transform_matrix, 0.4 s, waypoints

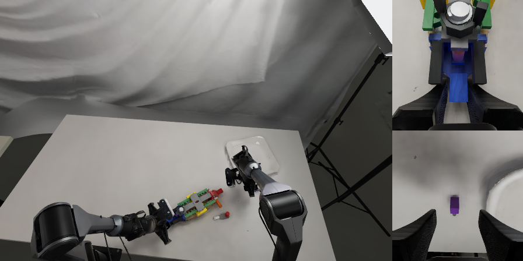R 357 -268 62, 5 -36 -93, 99 10 2, 54. L 177 69 21, 35 -45 -82, -81 -59 -2, 24. Camera -70 -37 919, 64 3 -77, 9 -100 3
right matrix: -0.085 0.995 0.053 0.357 0.929 0.099 -0.356 -0.268 -0.360 0.019 -0.933 0.062; gripper: 0.054
left matrix: 0.473 -0.807 0.354 0.177 -0.668 -0.590 -0.454 0.069 0.575 -0.022 -0.818 0.021; gripper: 0.024

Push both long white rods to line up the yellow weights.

right matrix: -0.067 0.997 0.029 0.355 0.926 0.072 -0.370 -0.272 -0.371 0.002 -0.928 0.063; gripper: 0.056
left matrix: 0.416 -0.795 0.441 0.182 -0.559 -0.606 -0.566 0.064 0.717 -0.011 -0.697 0.031; gripper: 0.004
